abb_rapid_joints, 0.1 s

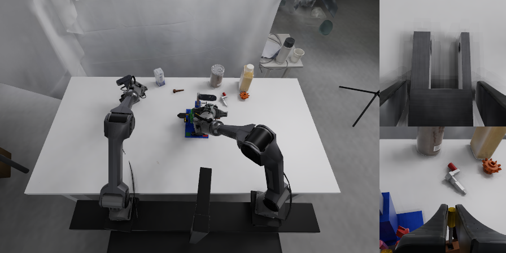R joints 62 119 -74 -72 57 105, 432 -101 123, 78 -35 -52, -29 -94 18, 8. L joints -4 139 -112 28 44 -56, 581 336 20, 45 32 -83, 57 -82 0, 67. Camera -173 38 927, 52 -2 -85, -1 -100 2
T_ROB_R: MoveAbsJ [62.2,118.8,-74.1,-71.9,57.2,104.5], vmax, fine, tool0;
T_ROB_R: g_MoveTo 7.8;
T_ROB_L: MoveAbsJ [-4.2,139.2,-112.3,28.4,43.8,-56.2], vmax, fine, tool0;
T_ROB_L: g_MoveTo 67.0;

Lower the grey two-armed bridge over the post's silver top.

T_ROB_R: MoveAbsJ [62.4,118.8,-73.3,-72.3,56.9,105.4], vmax, fine, tool0;
T_ROB_R: g_MoveTo 0.0;
T_ROB_L: g_MoveTo 66.7;
